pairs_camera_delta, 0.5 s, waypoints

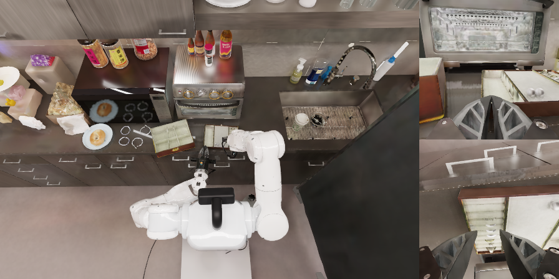R 144 5 1350, 1 -1 100, -99 -11 1, 30. L -26 49 1358, 12 -85 52, 99 10 -7, 0. Camera 1253, -1 -47 -88

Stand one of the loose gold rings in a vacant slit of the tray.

R: position x=+79 y=-14 z=-16 rotation rx=+6.9 ry=-9.7 rz=+46.3 grip=-1 | L: rotation rx=+0.0 ry=-0.4 rz=-0.7
